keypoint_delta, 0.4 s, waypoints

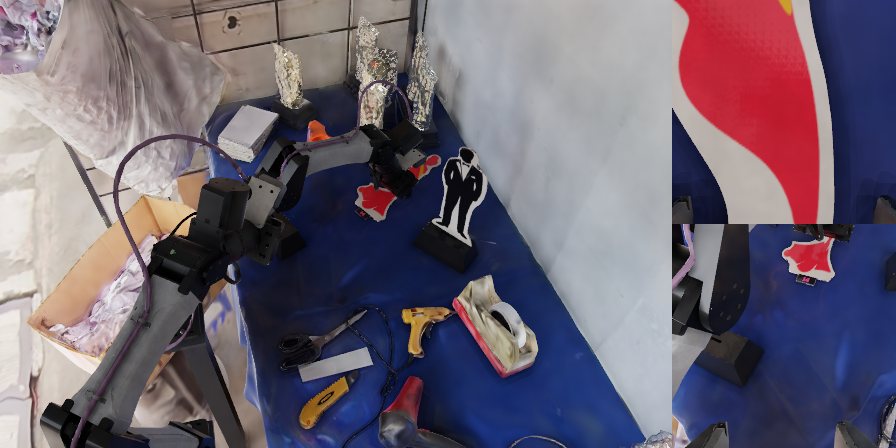R -114 743 593, 33 58 74, 89 6 -45, 35. L 166 1087 989, 32 91 28, 66 0 -75, 61. Camera 1101, 0 78 62, 100 0 0

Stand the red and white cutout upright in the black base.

R500500500496500502504500498 L498501500496502502501502495
